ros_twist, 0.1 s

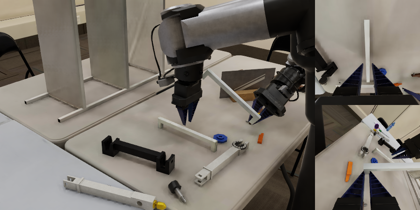R 226 -84 55, 10 88 -46, 77 22 60, 15. L 379 85 72, 5 0 -100, 0 -100 0, 29. Camera -206 912 640, 58 -68 -45, -76 -65 0

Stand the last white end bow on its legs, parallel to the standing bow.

right_twist: {linear: {x: 0.021, y: 0.015, z: -0.029}, angular: {x: 0.13, y: 1.10, z: -0.19}}
right_gripper: {position: 0.000}
left_twist: {linear: {x: 0.000, y: 0.000, z: 0.000}, angular: {x: 0.00, y: 0.00, z: 0.00}}
left_gripper: {position: 0.029}
